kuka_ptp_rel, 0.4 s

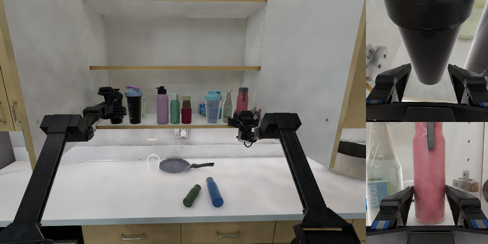R joints -4 51 -29 12 -48 -13, 740 -385 403, 88 -24 40, -26 -97 0, 56. L joints 1 49 -55 2 24 -2, 765 308 393, 94 3 -34, 3 -100 0, 68. Camera -286 13 627, 96 -7 -25, -7 -100 0

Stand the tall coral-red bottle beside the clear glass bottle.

R: PTP_REL {A1 0.00, A2 0.00, A3 -0.26, A4 0.05, A5 0.03, A6 -0.17}
R: GRIP(68.2)
L: PTP_REL {A1 0.07, A2 0.43, A3 -1.16, A4 -1.37, A5 1.24, A6 1.43}
L: GRIP(68.2)
